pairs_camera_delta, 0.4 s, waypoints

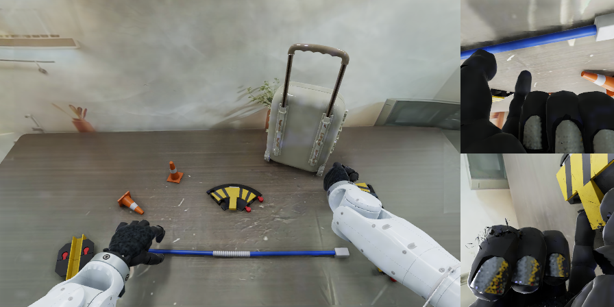R 352 120 807, 49 56 67, 8 74 -67, 13, tips 16 -150 194, 13 -165 185, 3 -134 103, 12 -132 88, 23 -131 82. L -181 240 668, 44 57 69, -24 -67 71, 33, tips -37 141 188, -32 176 182, -32 128 99, -19 132 92, -5 139 85. Camera 700, -2 -67 -74

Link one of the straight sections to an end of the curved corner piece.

R: position x=-2 y=-6 z=-6 grip=-13 thumb thumb_x=+0 thumb_y=+0 thumb_z=+0 index index_x=+0 index_y=+0 index_z=+0 | L: position x=+0 y=+0 z=+0 grip=-1 thumb thumb_x=+0 thumb_y=+0 thumb_z=+0 index index_x=+0 index_y=+0 index_z=+0
